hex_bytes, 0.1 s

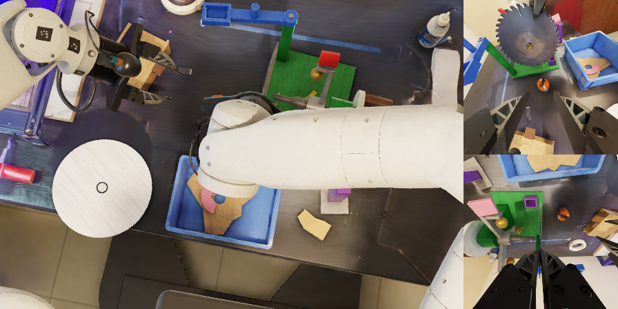R 44 875 294, 16 85 51, -96 1 28, 2. L -105 938 354, 75 66 -5, -29 26 -92, 49. Camera 1068, 0 97 23, 100 0 0

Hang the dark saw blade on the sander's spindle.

7F77E67FD800800800FFF800800800800800800643
